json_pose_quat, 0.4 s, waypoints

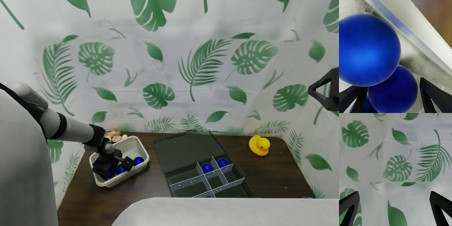R 319 -259 516, 79 -2 -61, 2 100 0, 89. L 386 311 34, -19 9 -98, -94 28 20, 63. Base. Camera 62 60 708, 71 0 -71, 1 -100 0
{"right": {"position": [0.319, -0.259, 0.516], "rotation": [0.440, 0.008, 0.898, -0.007], "gripper": 0.089}, "left": {"position": [0.386, 0.311, 0.034], "rotation": [0.048, 0.593, -0.798, -0.092], "gripper": 0.063}, "base": [0.000, 0.000, 0.000]}

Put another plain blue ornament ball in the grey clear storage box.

{"left": {"position": [0.388, 0.311, 0.032], "rotation": [0.045, 0.593, -0.799, -0.086], "gripper": 0.053}, "base": [0.000, 0.000, 0.001]}
